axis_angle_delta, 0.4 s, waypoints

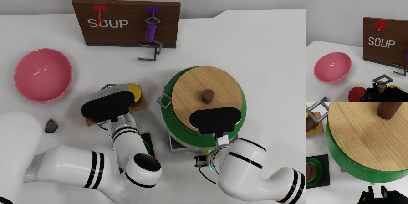R 269 -131 76, 21 2 -98, 8 -100 0, 23. L 421 99 139, 71 21 -67, 28 -96 0, 16. Camera 99 11 1040, 31 -1 -95, -4 -100 0

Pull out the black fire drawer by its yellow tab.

right position: 0.1 0.0 -0.1; gripper: 2.4
left position: 0.2 0.1 0.4; rotation: 0.35 -0.93 0.12 0.5; gripper: 0.0
